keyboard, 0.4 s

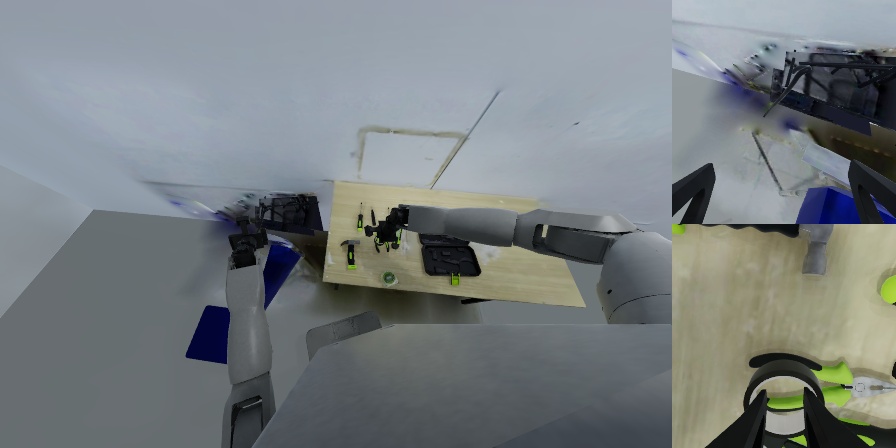R 211 824 355, -19 98 -4, -10 2 99, 25. L -361 724 337, -31 63 71, 95 16 27, 89. Base. Head -15 62. Camera 911, 0 88 47, 100 0 0

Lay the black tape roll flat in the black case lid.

R> d114 r1 w49 i1 q21 z20 L> x1
